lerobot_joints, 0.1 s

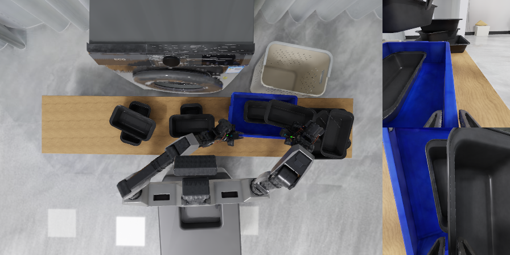R joints -43 87 -41 9 27 -108, 259 -482 501, 34 -4 -94, 90 -28 34, 8. L joints -61 158 -116 -12 -20 39, 227 -269 388, -9 -86 -49, -99 11 -1, 13. Camera 298 -15 1600, -1 2 -100, -4 -100 -2
{"right_j1.pos": -42.7, "right_j2.pos": 86.8, "right_j3.pos": -40.8, "right_j4.pos": 8.6, "right_j5.pos": 26.8, "right_j6.pos": -107.9, "right_grip.pos": 9, "left_j1.pos": -60.8, "left_j2.pos": 157.9, "left_j3.pos": -115.6, "left_j4.pos": -12.0, "left_j5.pos": -19.7, "left_j6.pos": 38.8, "left_grip.pos": 14}

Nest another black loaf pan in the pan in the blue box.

{"right_j1.pos": -26.6, "right_j2.pos": 88.6, "right_j3.pos": -33.4, "right_j4.pos": -4.3, "right_j5.pos": 20.4, "right_j6.pos": -103.2, "right_grip.pos": 0, "left_j1.pos": -60.9, "left_j2.pos": 158.1, "left_j3.pos": -115.7, "left_j4.pos": -11.7, "left_j5.pos": -19.5, "left_j6.pos": 38.8, "left_grip.pos": 0}
